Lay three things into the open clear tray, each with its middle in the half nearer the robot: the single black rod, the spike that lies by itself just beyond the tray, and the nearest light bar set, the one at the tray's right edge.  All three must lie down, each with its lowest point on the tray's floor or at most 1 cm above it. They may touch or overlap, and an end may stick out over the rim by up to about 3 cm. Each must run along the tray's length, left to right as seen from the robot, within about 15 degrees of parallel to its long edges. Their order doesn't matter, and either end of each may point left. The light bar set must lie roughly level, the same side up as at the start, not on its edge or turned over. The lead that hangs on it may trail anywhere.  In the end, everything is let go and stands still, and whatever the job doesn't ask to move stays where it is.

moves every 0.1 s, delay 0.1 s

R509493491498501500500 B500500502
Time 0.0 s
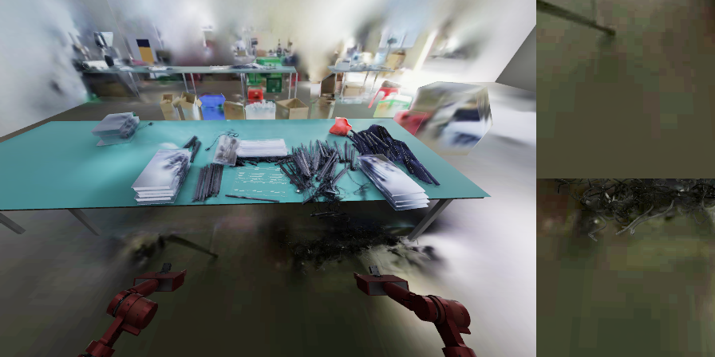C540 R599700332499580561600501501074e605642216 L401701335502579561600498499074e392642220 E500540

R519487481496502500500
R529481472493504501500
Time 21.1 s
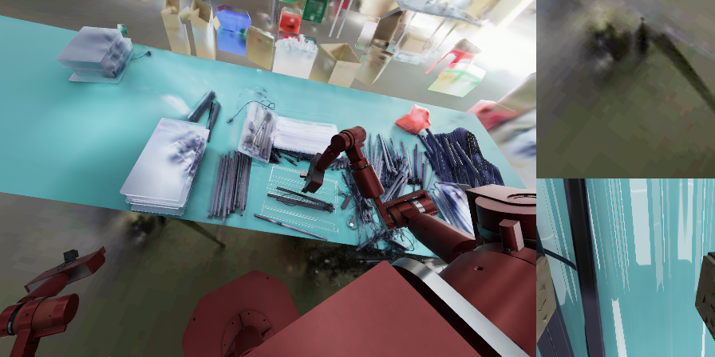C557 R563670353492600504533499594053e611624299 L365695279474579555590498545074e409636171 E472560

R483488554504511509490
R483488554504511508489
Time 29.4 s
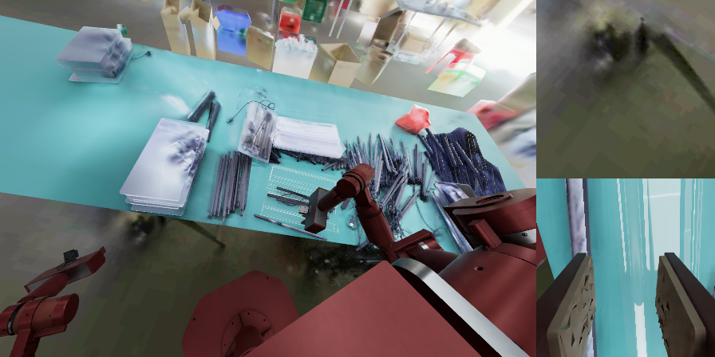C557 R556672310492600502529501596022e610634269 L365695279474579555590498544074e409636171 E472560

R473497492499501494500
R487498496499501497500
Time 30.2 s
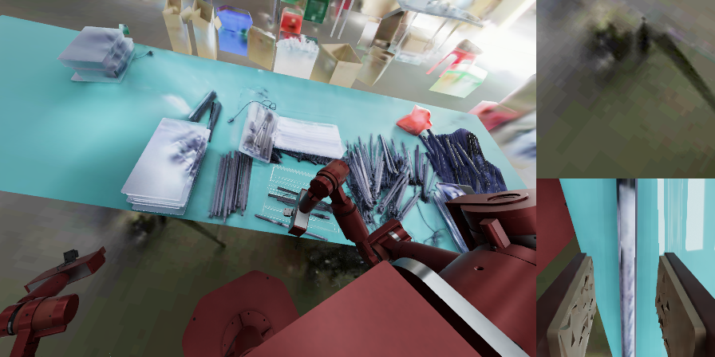C557 R546671307499600500530501595022e597636274 L365695279474579555590498545074e409636171 E472560

R501514498
R502513498
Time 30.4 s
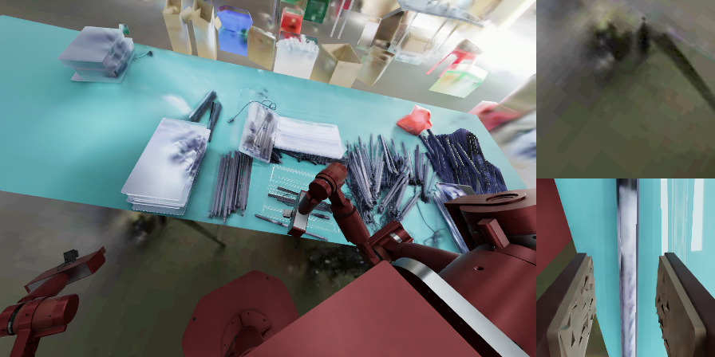C557 R546674307499600500530500595022e598636272 L365695279474579555590498545074e409636171 E472560

R501512499
R501513499
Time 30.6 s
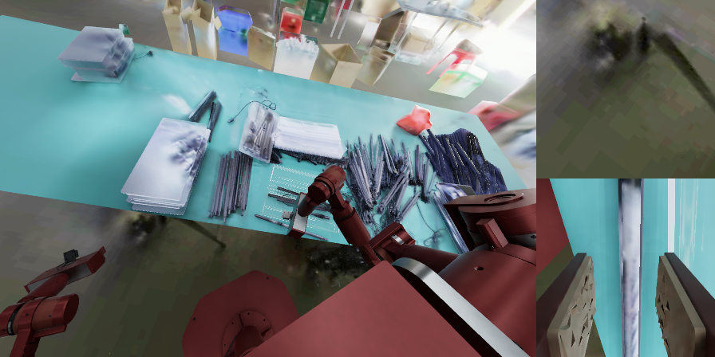C557 R546677306499600500530500595022e599636271 L365695279474579555590498545074e409636171 E472560

R501514499
R500508500
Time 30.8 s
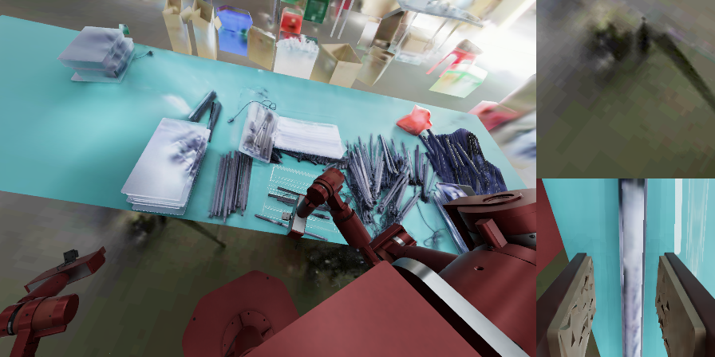C557 R546680306499600500530500595022e600636269 L365695279474579555590498545074e409636171 E472560

R500507500
R501511500
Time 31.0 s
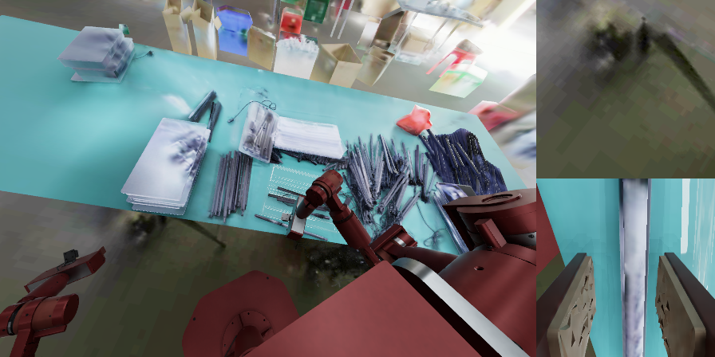C557 R546681306499600500530500595022e601636269 L365695279474579555590498545074e409636171 E472560

R501507499
R500503500
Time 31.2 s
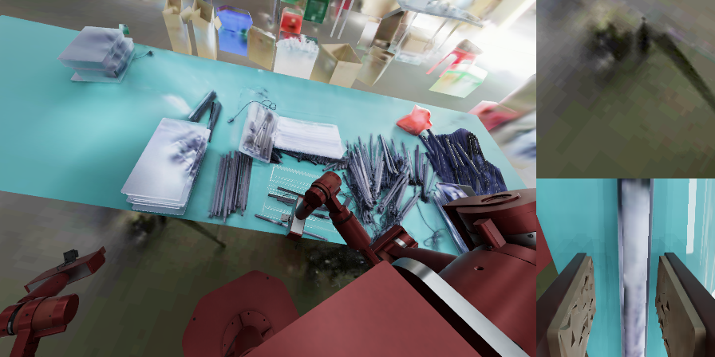C557 R546684306499600500530500595022e601636268 L365695279474579555590498545074e409636171 E472560

R500504500
R500503500500499500478
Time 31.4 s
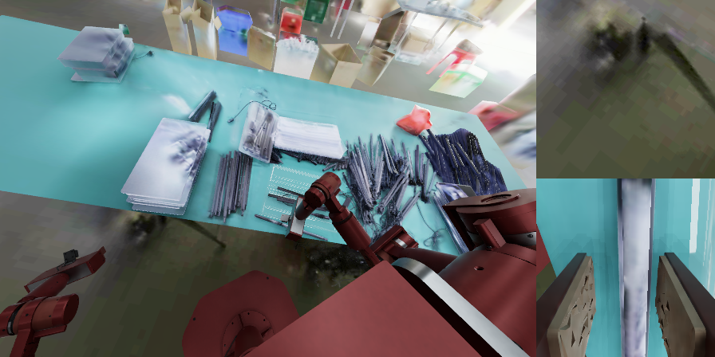C557 R546684306499600500530500595022e602636268 L365695279474579555590498545074e409636171 E472560

R500501500500499500478
R500500500500500500489
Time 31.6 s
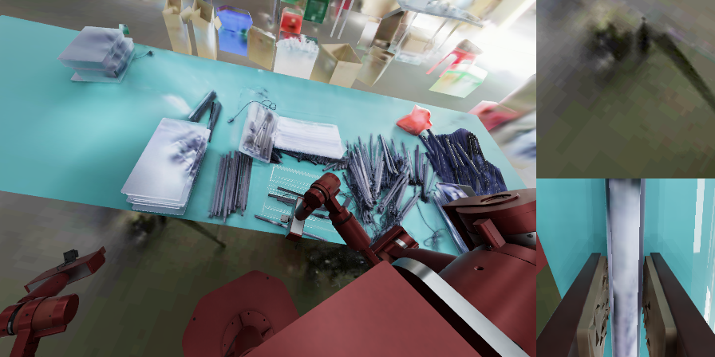C557 R546685306500600500530500596012e602636268 L365695279474579555590498545074e409636171 E472560

R500500500500500500489
R501500500500500500489
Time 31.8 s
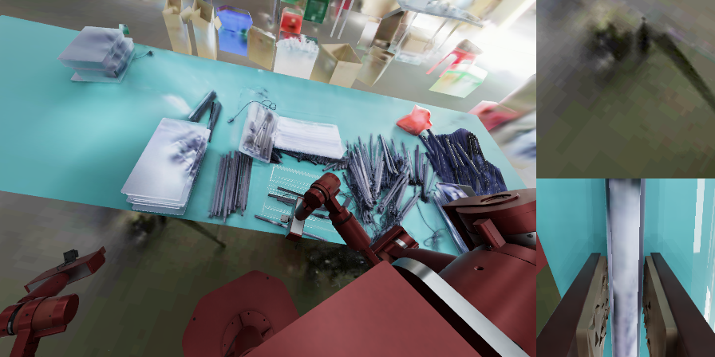C557 R546685306500600500530500596012e602636268 L365695279474579555590498545074e409636171 E472560

R501487503
R501475505
R501477509
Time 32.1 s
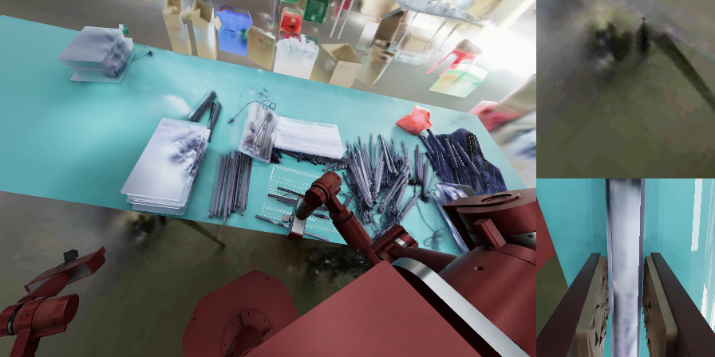C557 R547682306500600500529500596012e601636269 L365695279474579555590498545074e409636171 E472560

R502481512
R502490508
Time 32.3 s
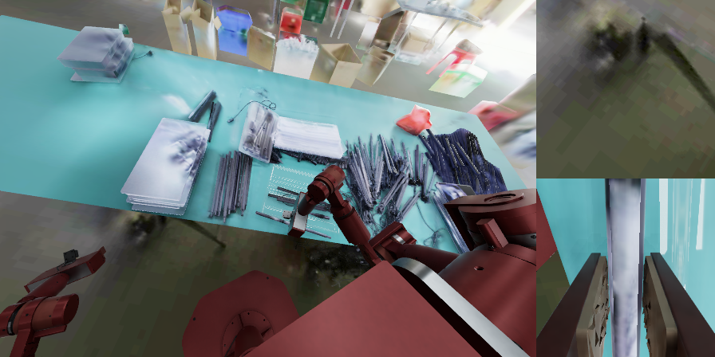C557 R547677308500600500529500596012e600636272 L365695279474579555590498545074e409636171 E472560

R500498502
hold
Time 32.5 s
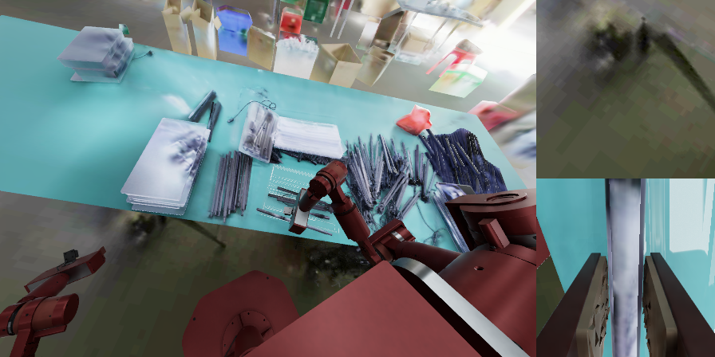C557 R547675310500600500530500596012e599635274 L365695279474579555590498545074e409636171 E472560

hold
R513500508500498500490
R525501517500496500490
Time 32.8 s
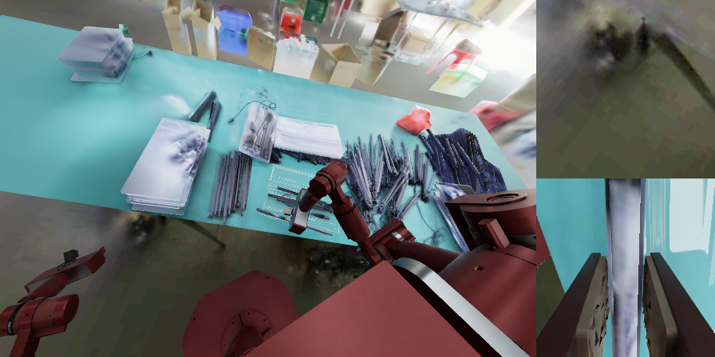C557 R548675311500600500529500596012e600635274 L365695279474579555590498545074e409636171 E472560

R527508519500496500490
R525514518500496500490
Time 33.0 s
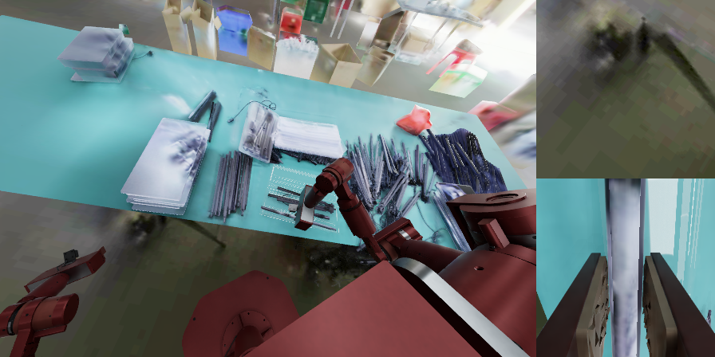C557 R554676315500600501525500597012e605634276 L365695279474579555590498545074e409636171 E472560

R516516511
R507518504
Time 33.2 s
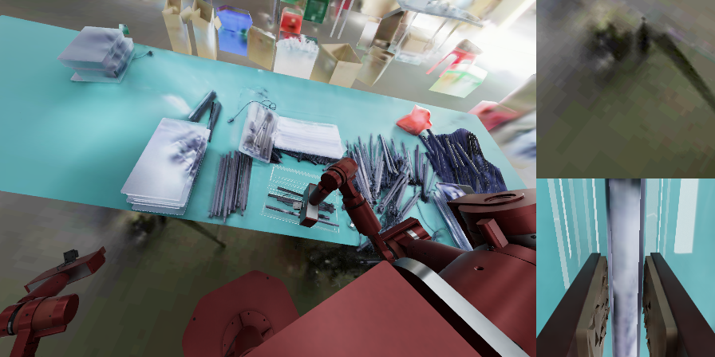C557 R559679318500600501523499597012e609633276 L365695279474579555590498545074e409636171 E472560

R502513500
R500507499
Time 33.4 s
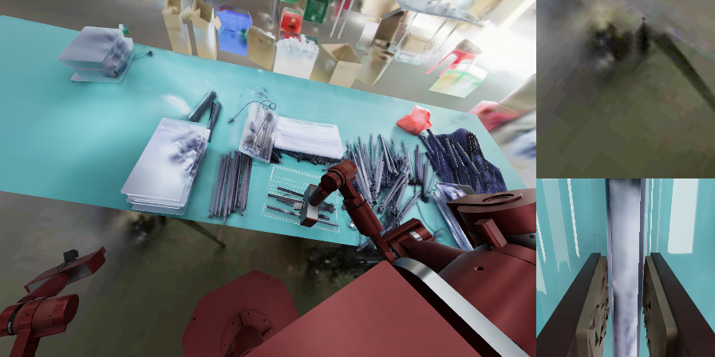C557 R560683319500600500523500597012e611633275 L365695279474579555590498545074e409636171 E472560

R500503500
hold
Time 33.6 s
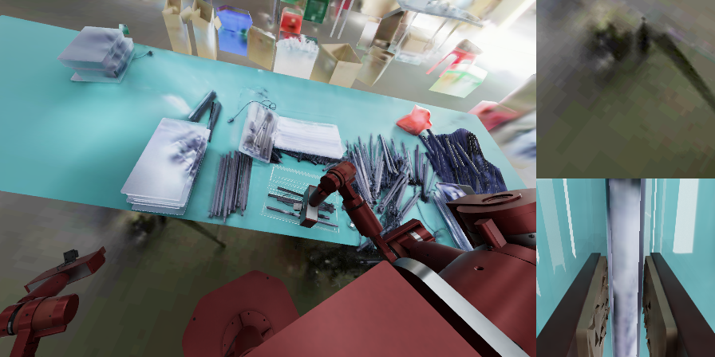C557 R560684319500600501523500597012e611633274 L365695279474579555590498545074e409636171 E472560

hold
hold
R500500500500500500514
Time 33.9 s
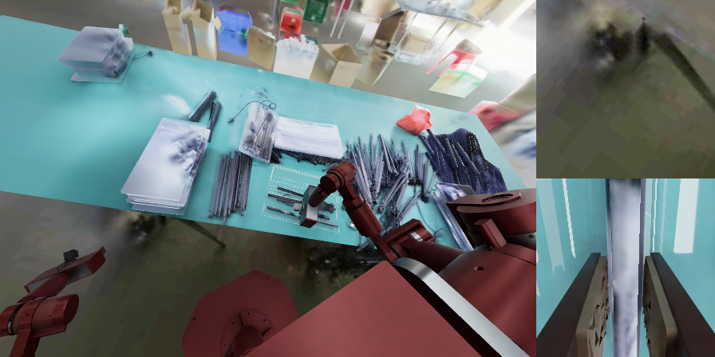C557 R560684319500600500523500597012e611633274 L365695279474579555590498545074e409636171 E472560

R500500500500500500509
hold
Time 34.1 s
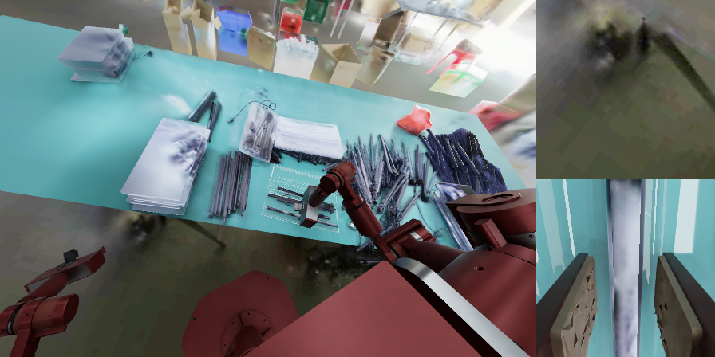C557 R560684319500600500523500597022e611633274 L365695279474579555590498545074e409636171 E472560

hold
hold
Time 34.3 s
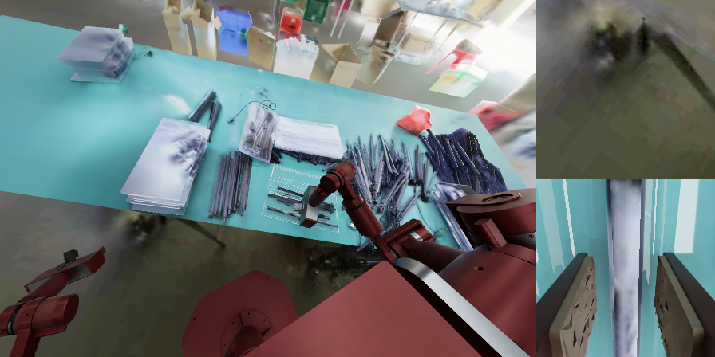C557 R560684319500600500523500597021e611633274 L365695279474579555590498545074e409636171 E472560

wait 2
R501484500
R501468500
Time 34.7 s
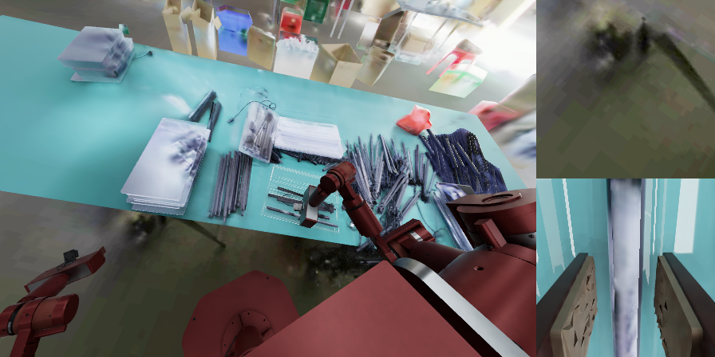C557 R560683318500600500522500597021e611633275 L365695279474579555590498545074e409636171 E472560

R519465504500505500513
R539466507500510500513
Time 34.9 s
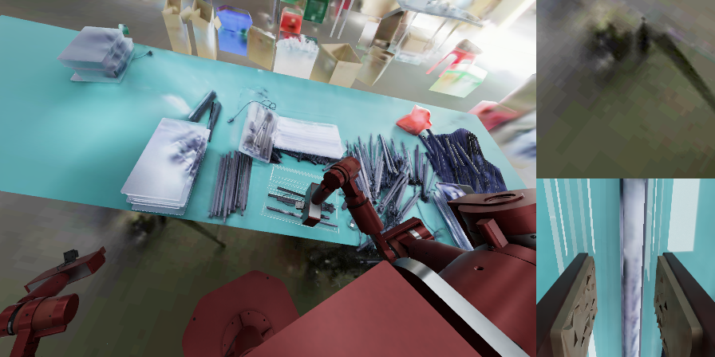C557 R561675318500600500524500597026e611633277 L365695279474579555590498545074e409636171 E472560

R549471508500513500520
R554477508500514500517
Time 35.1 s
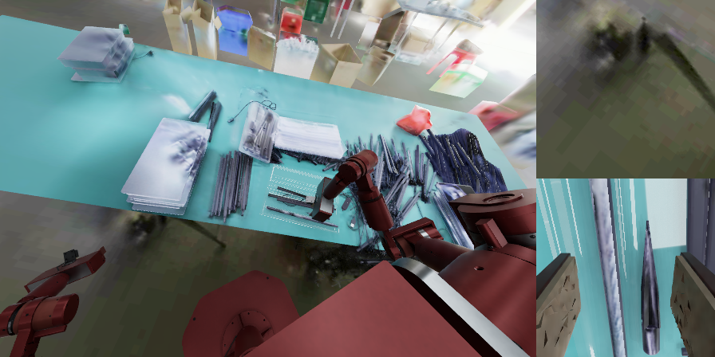C557 R571668320500600500532500595041e616631278 L364695279474579555590498544074e409636171 E472560

R553479508500513500519
R552480507500513500516
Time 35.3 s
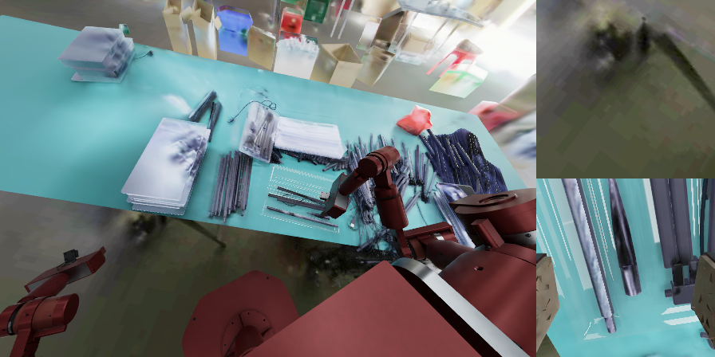C557 R582663322499600500542500591058e624628277 L364695279474579555590498544074e409636171 E472560

R539484505500510500510
R527489503500507500507
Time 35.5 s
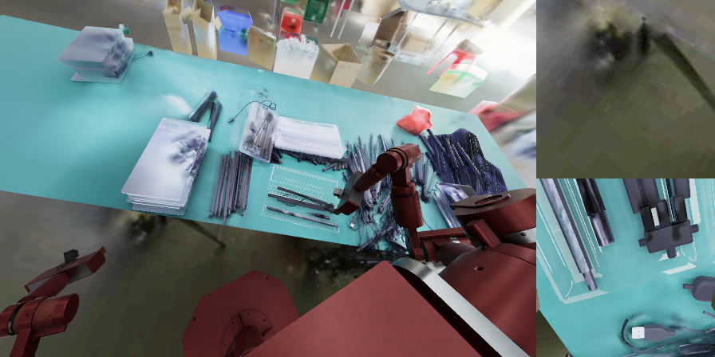C557 R595659324499600500551500586072e630625276 L364695279474579555590498544074e409636171 E472560

R513495502500504500500e513492500
R503499500e507496502
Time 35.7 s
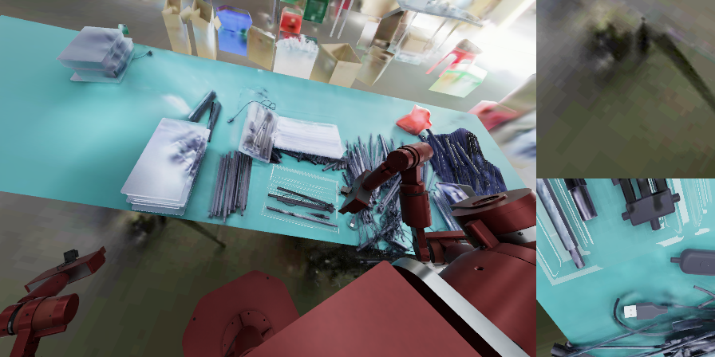C557 R597657324499600500554500584074e633624275 L364695279474579555590498544074e409636171 E472560

hold
hold
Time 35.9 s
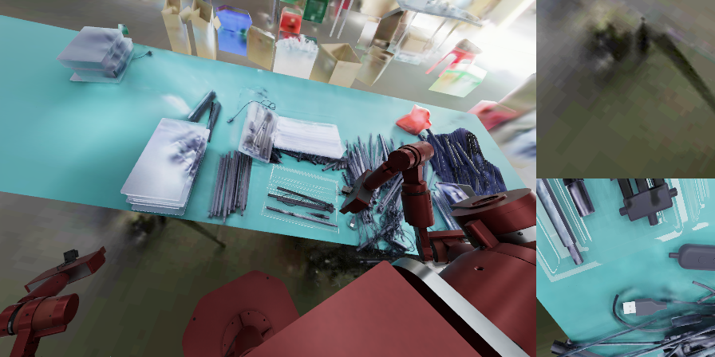C557 R598657324499600500554500584074e634623275 L364695279474579555590498544074e409636171 E472560

hold
hold
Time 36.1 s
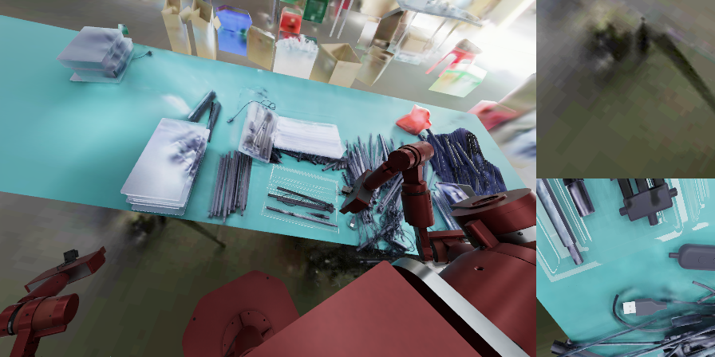C557 R598657324499600500554500584074e634623275 L364695279474579555590498544074e409636171 E472560

hold
hold
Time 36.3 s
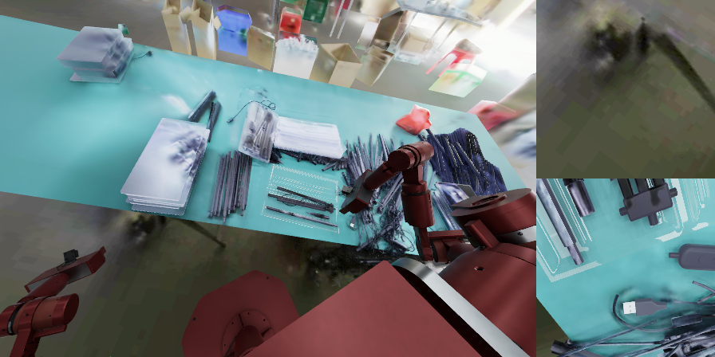C557 R598657324499600500554500584074e634623275 L364695279474579555590498544074e409636171 E472560

hold
hold
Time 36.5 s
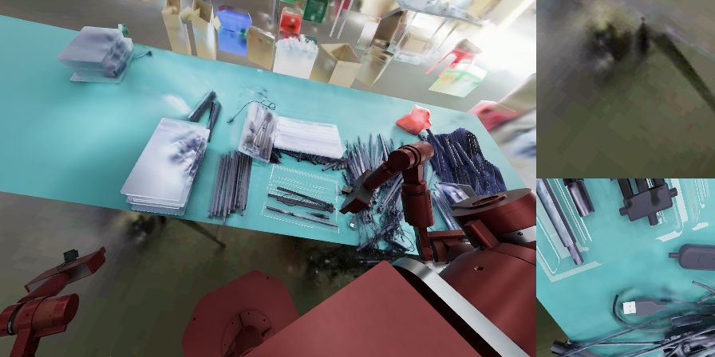C557 R598657324499600500554500584074e634623275 L364695279474579555590498544074e409636171 E472560

hold
hold
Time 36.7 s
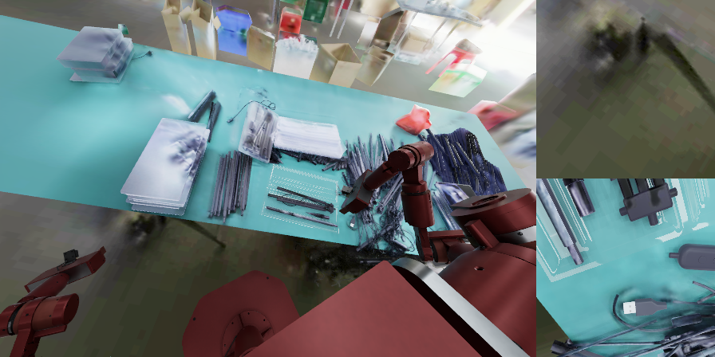C557 R598657324499600500554500584074e634623275 L364695279474579555590498544074e409636171 E472560

hold
hold
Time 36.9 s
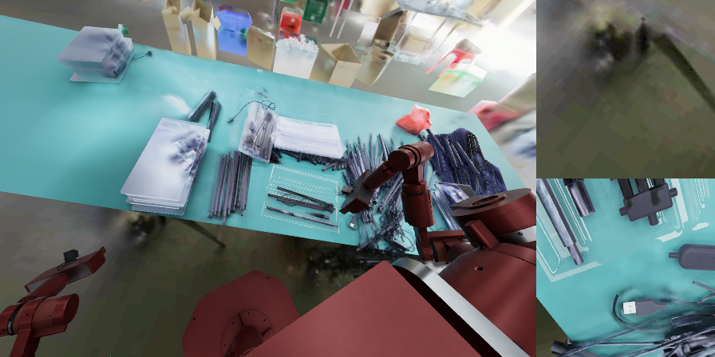C557 R598657324499600500554500584074e634623275 L364695279474579555590498544074e409636171 E472560

hold
hold
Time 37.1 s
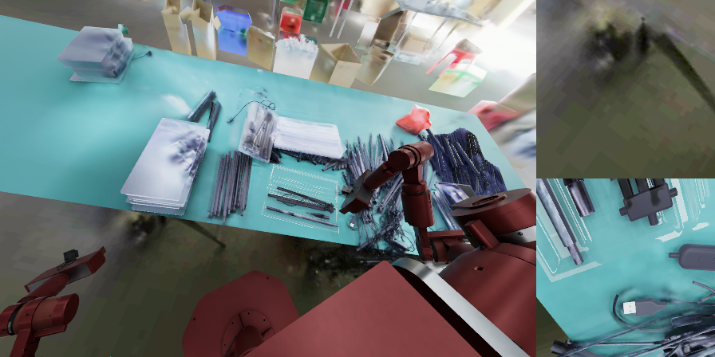C557 R598657324499600500554500584074e634623275 L364695279474579555590498544074e409636171 E472560

done
